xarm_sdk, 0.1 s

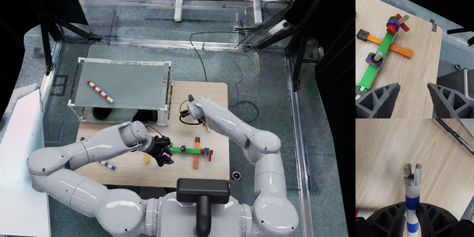R 545 -3 71, 38 8 -92, 83 41 38, 16. L 263 99 151, -12 -59 -80, -93 -22 30, 35. Camera -23 53 1304, 38 2 -92, 5 -100 0
right.set_servo_cartesian([545.3, -2.6, 70.6, 157.6, 5.3, 114.1])
right.set_gripper_position(171)
left.set_servo_cartesian([263.2, 98.5, 151.0, 159.3, -31.2, -65.8])
left.set_gripper_position(382)

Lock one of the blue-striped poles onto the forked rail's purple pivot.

right.set_servo_cartesian([533.0, -6.5, 98.9, 159.6, -6.5, 105.1])
right.set_gripper_position(10)
left.set_servo_cartesian([262.2, 100.6, 149.3, 143.7, -33.2, -50.9])
left.set_gripper_position(383)
